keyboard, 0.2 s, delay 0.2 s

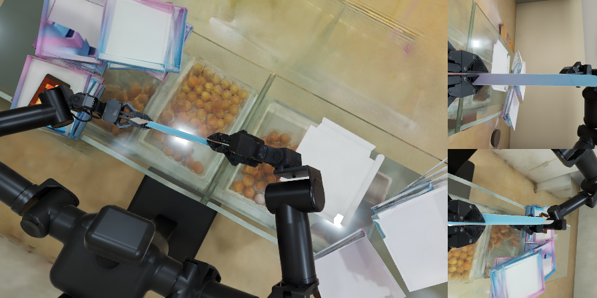R -29 900 64, -73 64 23, 30 0 95, 3. L -248 1072 134, 95 9 -30, -31 0 -95, 3. Camera 1325, 0 100 4, 100 0 0

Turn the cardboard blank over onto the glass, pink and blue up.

R> a2 f1 s7 i2 l1 x3 L> i4 e1 l1 x3
